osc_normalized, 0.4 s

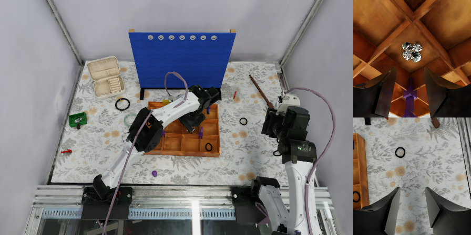R 228 -336 222, 80 -11 -60, -14 -99 -1, 41. L 304 -50 53, 15 19 -97, 71 -70 -3, 46. Camera -176 25 981, 50 0 -87, 0 -100 0

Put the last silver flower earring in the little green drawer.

[0.000, 0.000, 0.000, 0.000, 0.000, 0.000, 0.12, 0.011, 0.013, -0.074, -0.012, -0.005, -0.007, 0.03]
